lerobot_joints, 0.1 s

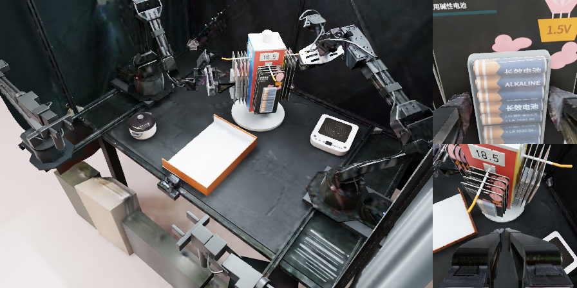R joints -26 -32 14 1 71 0, 131 -190 355, 23 55 -80, 92 -40 0, 0. L joints -11 4 53 116 72 -147, 108 89 192, 74 -68 -3, -68 -73 -3, 50. Camera -758 -557 963, 53 44 -73, 64 -77 0
{"right_j1.pos": -26.3, "right_j2.pos": -31.6, "right_j3.pos": 14.4, "right_j4.pos": 1.0, "right_j5.pos": 70.5, "right_j6.pos": 0.1, "right_grip.pos": 0, "left_j1.pos": -11.2, "left_j2.pos": 3.6, "left_j3.pos": 53.1, "left_j4.pos": 115.9, "left_j5.pos": 71.7, "left_j6.pos": -147.0, "left_grip.pos": 90}

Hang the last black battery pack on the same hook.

{"right_j1.pos": -26.3, "right_j2.pos": -31.6, "right_j3.pos": 14.4, "right_j4.pos": 1.0, "right_j5.pos": 70.5, "right_j6.pos": 0.1, "right_grip.pos": 0, "left_j1.pos": -10.8, "left_j2.pos": 4.0, "left_j3.pos": 52.2, "left_j4.pos": 116.3, "left_j5.pos": 71.4, "left_j6.pos": -147.4, "left_grip.pos": 66}
